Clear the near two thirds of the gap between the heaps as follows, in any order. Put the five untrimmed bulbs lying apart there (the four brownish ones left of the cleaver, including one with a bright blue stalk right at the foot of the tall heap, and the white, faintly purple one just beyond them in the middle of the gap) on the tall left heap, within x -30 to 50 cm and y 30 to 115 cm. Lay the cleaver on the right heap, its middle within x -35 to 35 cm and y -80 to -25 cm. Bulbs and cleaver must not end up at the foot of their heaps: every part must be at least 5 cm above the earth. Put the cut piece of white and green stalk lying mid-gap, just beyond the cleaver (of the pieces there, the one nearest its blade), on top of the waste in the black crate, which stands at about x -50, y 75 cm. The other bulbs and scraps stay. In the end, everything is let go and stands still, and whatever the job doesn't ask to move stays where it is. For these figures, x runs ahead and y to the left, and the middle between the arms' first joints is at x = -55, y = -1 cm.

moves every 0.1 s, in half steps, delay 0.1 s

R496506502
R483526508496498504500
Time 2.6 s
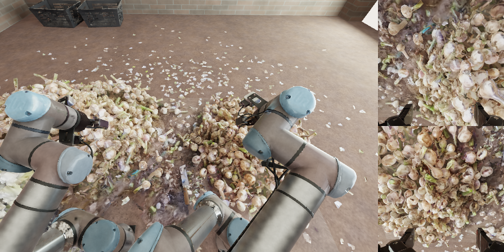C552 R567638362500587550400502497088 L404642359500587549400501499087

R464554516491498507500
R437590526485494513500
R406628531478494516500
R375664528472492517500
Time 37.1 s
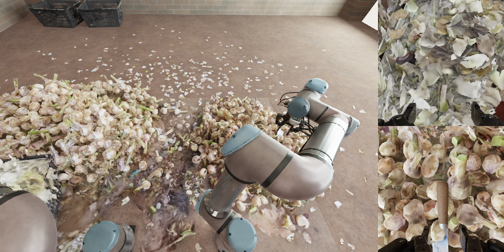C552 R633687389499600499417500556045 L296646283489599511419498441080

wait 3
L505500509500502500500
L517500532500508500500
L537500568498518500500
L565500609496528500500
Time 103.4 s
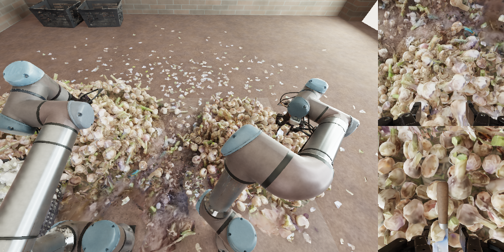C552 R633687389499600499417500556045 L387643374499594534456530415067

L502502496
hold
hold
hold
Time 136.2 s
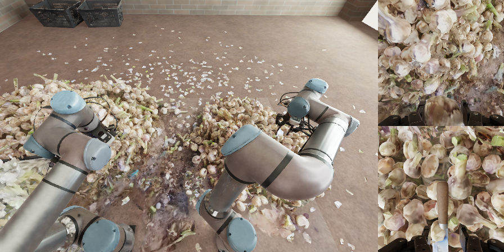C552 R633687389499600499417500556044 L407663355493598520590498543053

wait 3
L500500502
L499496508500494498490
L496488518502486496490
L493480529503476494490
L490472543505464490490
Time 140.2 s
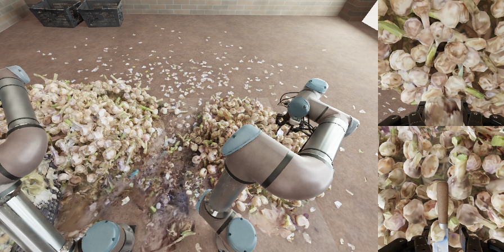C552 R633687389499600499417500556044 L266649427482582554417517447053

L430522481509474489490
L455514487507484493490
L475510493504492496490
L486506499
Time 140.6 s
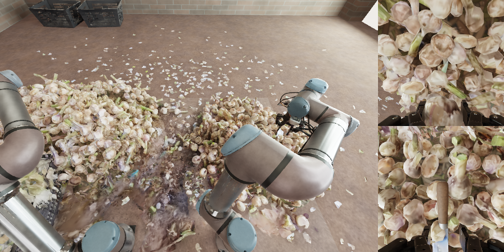C552 R633687389499600499417500556044 L257651424480581555425524438053

L492506499
L496504502
L498504502
L500504502
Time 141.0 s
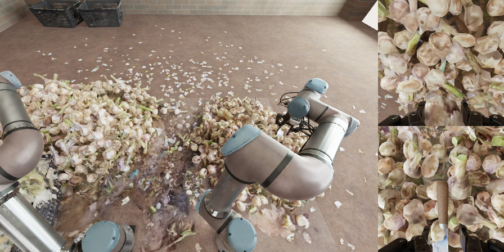C552 R633687389499600499417500556044 L255652424480581556426525437053

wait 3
L500524502
L501574506
L505622507
L509634507
L510604505
L510564501
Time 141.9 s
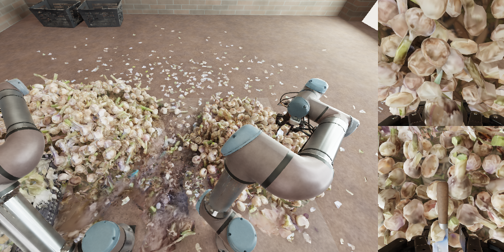C552 R633687389499600499417500556044 L255664425480581555426525437053

L506530501
L506512501
L504502500
L504496500
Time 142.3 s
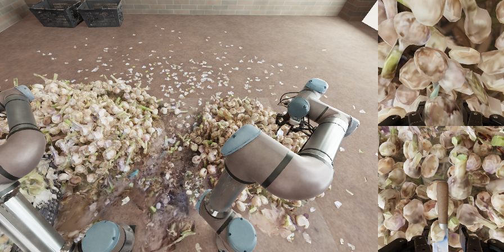C552 R633687389499600499417500556044 L256671425480581555426525437053

L502494500
L502494500
L500496500
hold
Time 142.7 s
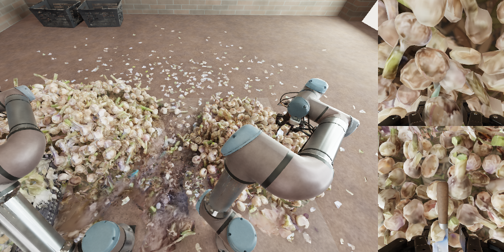C552 R633687389499600499417500556044 L256671425480581556426525437053

hold
L500500500498500500515
L500500500498500500515
L500500500500500500515
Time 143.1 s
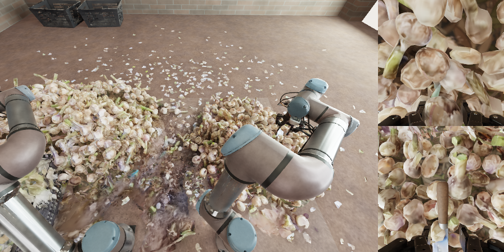C552 R633687389499600499417500556044 L256670425480581555426524437053

L500500500500500500515
L500502500500500500515
hold
hold
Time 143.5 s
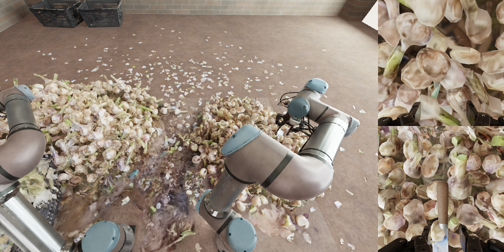C552 R633687389499600499417500556044 L256670425480581555426524437068

hold
hold
hold
hold
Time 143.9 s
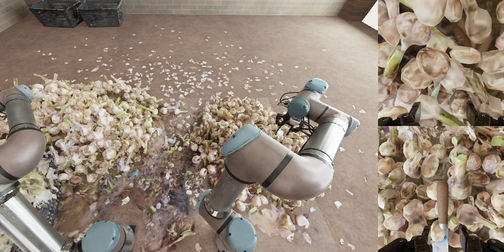C552 R633687389499600499417500556044 L256670425480581555426524437068

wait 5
L496462500
L490390495
L491352491
L491372491
L493410489
L497448494
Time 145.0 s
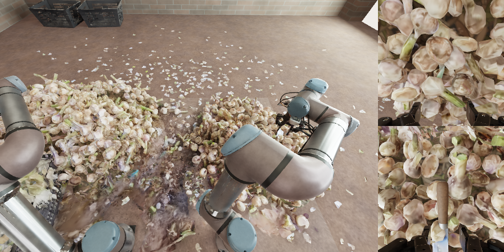C552 R633687389499600499417500556044 L256657424480581555426524437068

L498474496
L498488498
L498496498
hold
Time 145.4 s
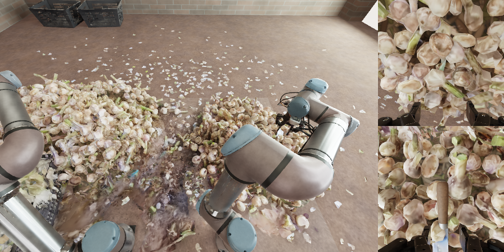C552 R633687389499600499417500556044 L256652424480581555426524437068

L498504500
L500506500
L500506500
L500504502
L500504500
hold
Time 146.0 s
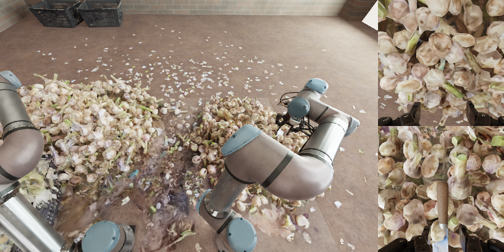C552 R633687389499600499417500556044 L255652424480581555426524437068

hold
hold
hold
hold
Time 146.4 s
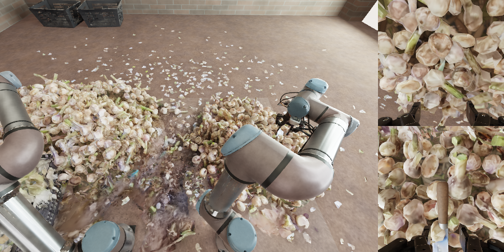C552 R633687389499600499417500556044 L255652424480581555426524437068

hold
hold
hold
hold
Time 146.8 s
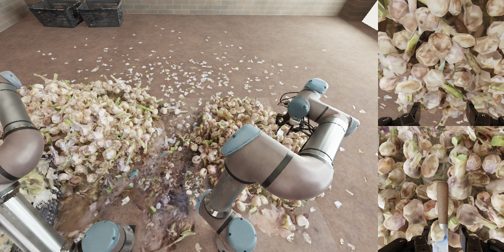C552 R633687389499600499417500556044 L255652424480581555426524437068

hold
hold
hold
hold
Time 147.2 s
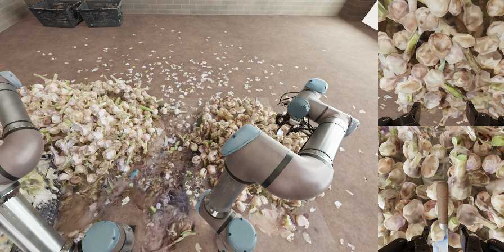C552 R633687389499600499417500556044 L255652424480581555426524437068

hold
hold
hold
hold
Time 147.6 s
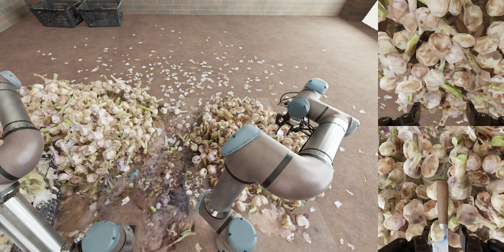C552 R633687389499600499417500556044 L255652424480581555426524437068

done
